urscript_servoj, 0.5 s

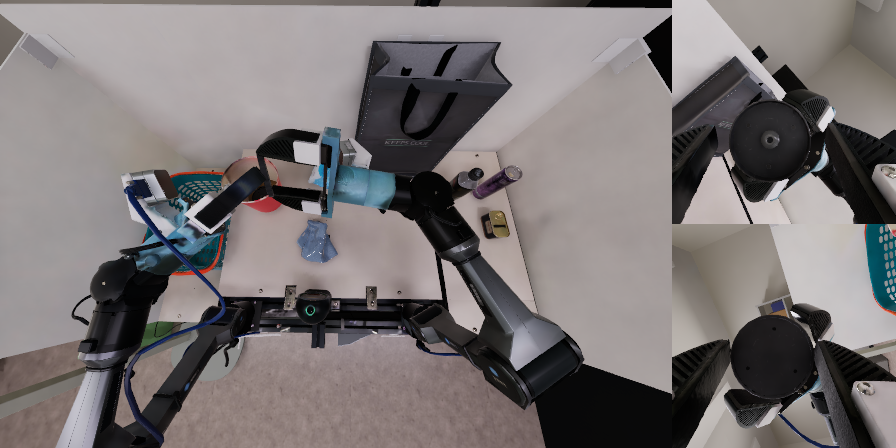R joints 27 85 -79 93 53 16, 274 80 419, 16 99 2, -32 7 -95, 73. L joints -4 51 -50 -97 44 41, 265 103 425, 67 -73 13, -53 -34 78, 93. Camera 110 -25 690, 28 0 -96, 1 -100 0
servoj([0.4692, 1.4880, -1.3749, 1.6170, 0.9230, 0.2811]) # right
rq_move(57) # right
servoj([-0.0616, 0.8886, -0.8759, -1.6897, 0.7711, 0.7100]) # left
rq_move(3) # left

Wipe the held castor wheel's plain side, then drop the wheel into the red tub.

servoj([0.4690, 1.4886, -1.3740, 1.6182, 0.9223, 0.2812]) # right
rq_move(106) # right
servoj([-0.0532, 0.8927, -0.8790, -1.6844, 0.7888, 0.7018]) # left
rq_move(105) # left
